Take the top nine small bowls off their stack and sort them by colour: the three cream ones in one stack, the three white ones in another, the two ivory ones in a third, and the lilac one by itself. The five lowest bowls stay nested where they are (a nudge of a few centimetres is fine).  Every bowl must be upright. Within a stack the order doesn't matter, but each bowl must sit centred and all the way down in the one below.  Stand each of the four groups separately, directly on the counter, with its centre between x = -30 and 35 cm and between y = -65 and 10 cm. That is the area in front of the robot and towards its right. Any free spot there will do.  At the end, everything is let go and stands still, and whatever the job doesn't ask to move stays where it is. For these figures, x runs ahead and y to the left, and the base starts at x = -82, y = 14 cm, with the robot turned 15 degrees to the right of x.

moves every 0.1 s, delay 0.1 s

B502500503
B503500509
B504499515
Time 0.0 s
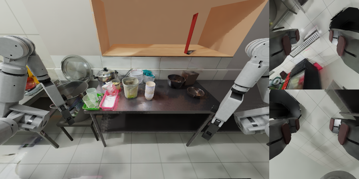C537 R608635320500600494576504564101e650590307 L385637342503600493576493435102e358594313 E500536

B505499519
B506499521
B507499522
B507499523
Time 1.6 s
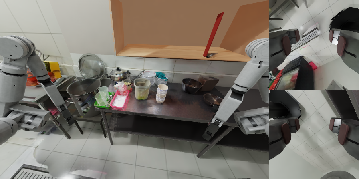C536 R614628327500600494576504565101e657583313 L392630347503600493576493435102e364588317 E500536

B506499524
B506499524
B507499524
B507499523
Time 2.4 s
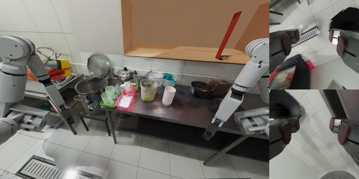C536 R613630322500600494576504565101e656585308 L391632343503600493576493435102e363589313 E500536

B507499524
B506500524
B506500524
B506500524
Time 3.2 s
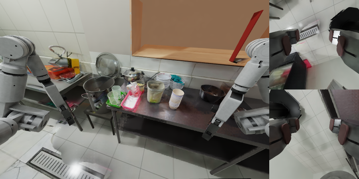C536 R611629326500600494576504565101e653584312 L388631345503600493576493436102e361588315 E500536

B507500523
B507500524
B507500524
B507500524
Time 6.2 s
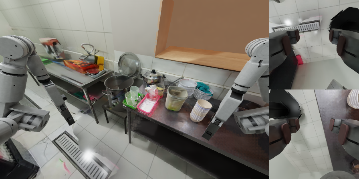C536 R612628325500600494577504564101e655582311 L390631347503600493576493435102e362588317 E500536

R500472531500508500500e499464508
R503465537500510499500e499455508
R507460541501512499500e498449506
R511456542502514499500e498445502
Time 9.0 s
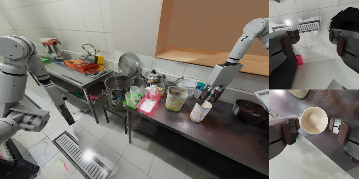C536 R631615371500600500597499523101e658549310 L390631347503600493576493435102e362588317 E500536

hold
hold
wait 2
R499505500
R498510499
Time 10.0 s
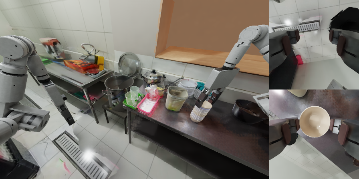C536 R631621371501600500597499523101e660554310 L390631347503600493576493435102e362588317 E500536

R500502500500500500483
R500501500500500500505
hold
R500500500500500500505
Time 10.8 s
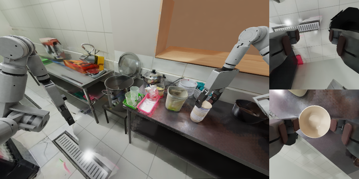C536 R631622371500600500597500523085e660554309 L390631347503600493576493435102e362588317 E500536

R500500500500500500508
R500494500
R500488500
R500486500
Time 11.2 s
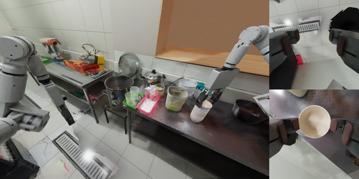C536 R631620371500600501597499522085e660553309 L390631347503600493576493435102e362588317 E500536

R500488500
R500488498500500500505
R500487497
R500488497500500500508
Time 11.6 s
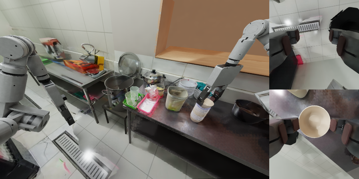C536 R631615371500600501598500522084e659550310 L390631347503600493576493435102e362588317 E500536

R502490495
R503491492
R503490490
R503490491
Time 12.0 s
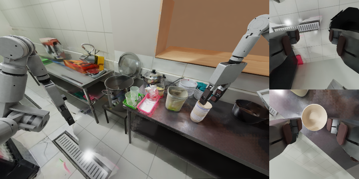C536 R632610368501600500597499523084e659548309 L390631347503600493576493435102e362588317 E500536

R503495496
R501499499
hold
hold
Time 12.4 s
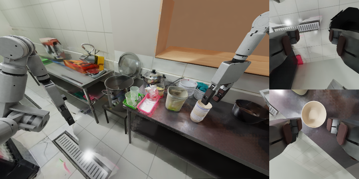C536 R633609366501600500597499523085e660547308 L390631347503600493576493435102e362588317 E500536

R500500500500500500518
R500500500500500500518
R500500500500500500505
hold
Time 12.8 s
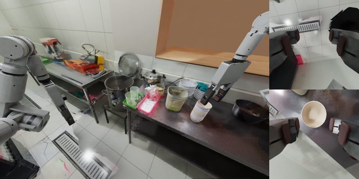C536 R633609366501600500597499523101e660547308 L390631347503600493576493435102e362588317 E500536

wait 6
R498506505e498503502
R495518514e495508506
R494521514e495509506
R496510506e497505503
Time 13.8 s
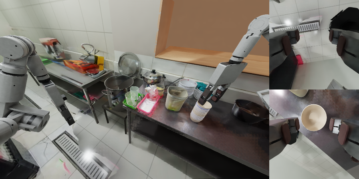C536 R631612370500600501598500522101e660549309 L390631347503600493576493435102e362588317 E500536

R499502501
hold
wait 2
R500506501
R500512501
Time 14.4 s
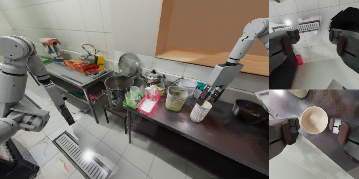C536 R631615371500600501597499522101e659550310 L390631347503600493576493435102e362588317 E500536

R500511500
R501511500
R500513500
R500511500
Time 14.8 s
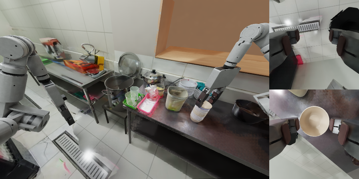C536 R631620371501600500597499523101e660553310 L390631347503600493576493435102e362588317 E500536

R500505500500500500482
R500502500500500500482
R500501500500500500506
hold
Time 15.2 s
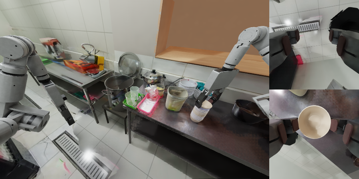C536 R630622371500600500597499523084e660555310 L390631347503600493576493435102e362588317 E500536

R500501500500500500505
hold
hold
R500500500500500500505
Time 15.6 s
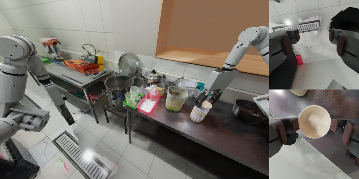C536 R630622371500600500597499523083e660555309 L390631347503600493576493435102e362588317 E500536

hold
R500500500500500500508
hold
R500500500500500500506
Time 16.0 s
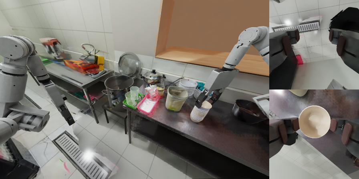C536 R630622371500600501597500523084e660555309 L390631347503600493576493435102e362588317 E500536

R500494500
R501488499
R500486500
R500488500
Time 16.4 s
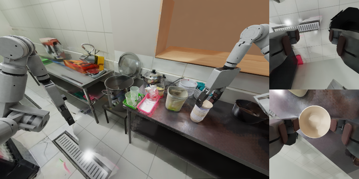C536 R631619371500600501597500523084e660553309 L390631347503600493576493435102e362588317 E500536

R500488498500500500506
R500487497
R500488498500500500506
R501490495
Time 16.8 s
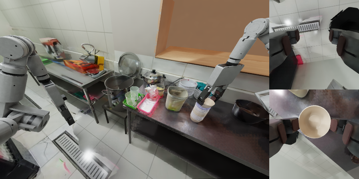C536 R631614370500600501597500522084e659550310 L390631347503600493576493435102e362588317 E500536

R503490491500500500505
R504490491
R504490491
R502495495500500500506
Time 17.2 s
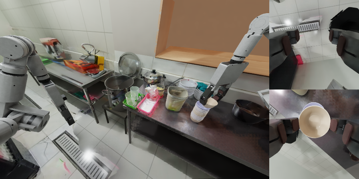C536 R632610367501600500597499523083e660548309 L390631347503600493576493435102e362588317 E500536

hold
R500500500500500500506
hold
hold
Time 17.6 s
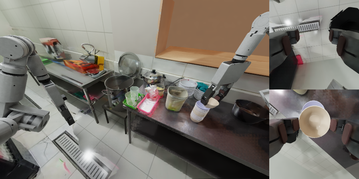C536 R632609366501600500597499523085e660547308 L390631347503600493576493435102e362588317 E500536

R500500500500500500506
hold
hold
hold
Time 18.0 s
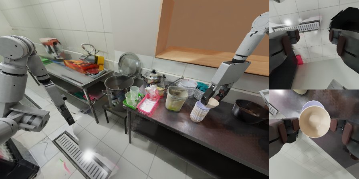C536 R632609366501600500597499523085e661548308 L390631347503600493576493435102e362588317 E500536

hold
R503500495e506502496
R510500480500500501500e517507486
R519500464e529512475
R525501455e533513468
R525501455e530511468
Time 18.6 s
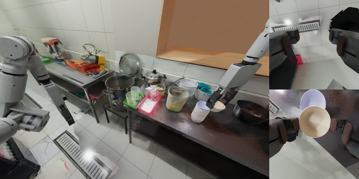C536 R637608355500600500597500523085e668550302 L390631347503600493575493435102e362588317 E500536

R517501470e519506478
R508501488e508502491
R503500498
hold
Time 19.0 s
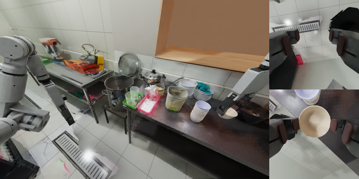C536 R644609344500600500597500523085e676553294 L390631347503600493575493435102e362588317 E500536

hold
hold
R500507501e502504498
R502526504501501500500e507514492
R505549505e513524485
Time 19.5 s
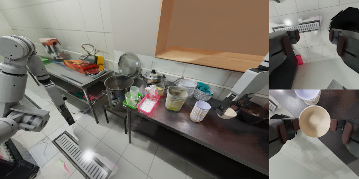C536 R643611345500600501597500523085e676555293 L390631346503600493576493435102e362588317 E500536

R507565502e516529477
R507574495e518528472
R505572487e517523470
R504563482e515516471
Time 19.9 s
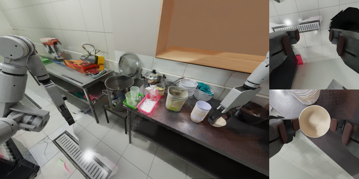C536 R645639346499600502597500522085e683565283 L390631347503600493575493435102e362588317 E500536

R502549481498499499500e510510477
R501531485e506505487
R501511493e502501495
R500502498
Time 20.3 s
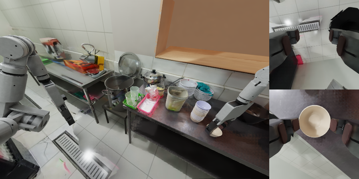C536 R646656340500600500597500523085e687570275 L390631347503600493575493435102e362588317 E500536

hold
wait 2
R501503500
R502506500
R501504500
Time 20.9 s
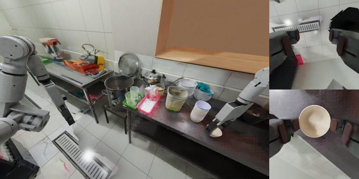C536 R645657340500600500597500523084e687570275 L390631347503600493575493435102e362588317 E500536

R500501500500500500522
R500500500500500500521
R500500500500500500505
hold
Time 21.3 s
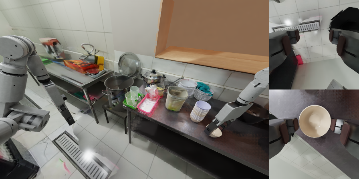C536 R645657340500600500597500523101e687570274 L390631347503600493575493435102e362588317 E500536

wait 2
R500494500
R499488499
R498486500
R498486501
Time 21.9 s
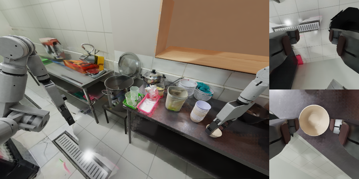C536 R646655340500600500597500523101e687569275 L390631347503600493575493435102e362588317 E500536

R499490501
R499496500
hold
hold
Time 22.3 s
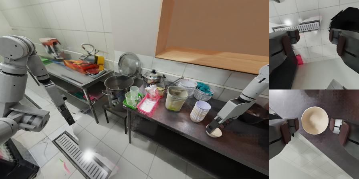C536 R645651340500600501597500523101e687568276 L390631347503600493575493435102e362588317 E500536

hold
R500496504e498500504
R499485512501501500500e494499513
R497470521e488496524
R493457527e482490533
R488446528e478483538
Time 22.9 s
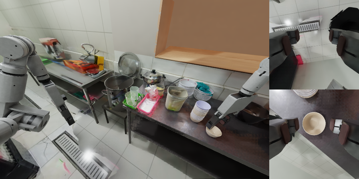C536 R645642345500600501598500521101e683567283 L390631347503600493575493435102e362588317 E500536

R485441523e475477537
R485444516e476475531
R487453510500499500500e479476524
R491469505e486482514
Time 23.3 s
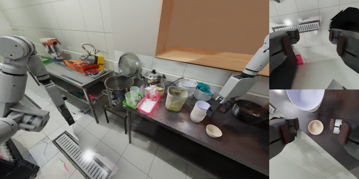C536 R640619353500600501598500522101e674559297 L390631347503600493576493435102e362588317 E500536

R496488502e495493505
R499497501
hold
hold
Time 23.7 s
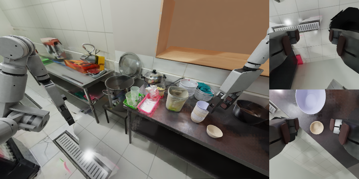C536 R638614354500600501598499522101e670554300 L390631347503600493576493435102e362588317 E500536

hold
R495501511e494499506
R485505534500500501500e479495520
R477507548e469492529
R480506537e472492523
R491502514e488496510
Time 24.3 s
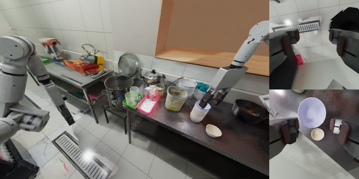C536 R632616368499600501597500522101e663553307 L390631346503600493576493435102e362588317 E500536

R498500503
hold
hold
hold
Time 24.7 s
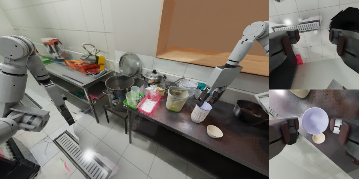C536 R630617370499600501597500522101e660552309 L390631347503600493576493435102e362588317 E500536

hold
R500506500
R501512500
R501511499
R500512499
R500514500
